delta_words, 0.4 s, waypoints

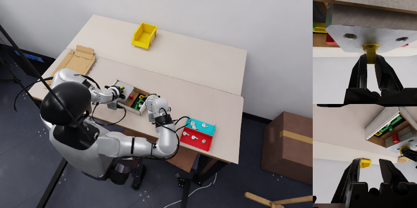R -26 784 493, -11 71 69, -99 -2 -14, 33. L -187 852 587, 22 67 71, -95 -1 31, 12. Camera 937, 0 86 50, 100 0 0

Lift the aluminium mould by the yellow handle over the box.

R up 1 tipaway 0 close 1 L down 10 away 2 tipaway 1 close 12
